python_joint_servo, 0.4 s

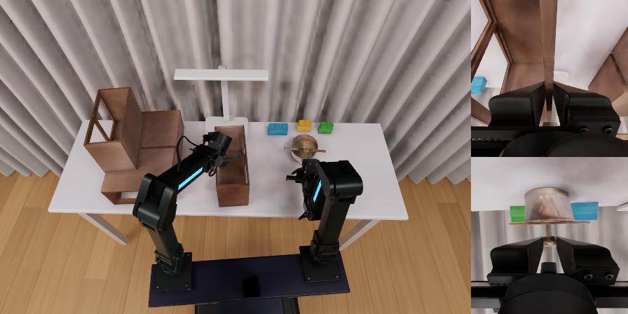R joints 0 109 11 76 9 4, 355 -270 104, 91 -14 -38, 16 99 2, 16. L joints -30 97 65 -30 -16 -26, 375 94 173, 51 1 -86, -1 100 1, 6. Camera -198 31 1121, 52 -1 -85, -5 -100 -2
right.servo_j([0.007, 1.909, 0.192, 1.321, 0.164, 0.075])
right.gripper.move(0.016)
left.servo_j([-0.521, 1.701, 1.136, -0.516, -0.276, -0.448])
left.gripper.move(0.006)

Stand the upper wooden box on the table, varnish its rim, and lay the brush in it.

right.servo_j([0.011, 1.803, 0.186, 1.221, 0.172, 0.071])
right.gripper.move(0.000)
left.gripper.move(0.000)
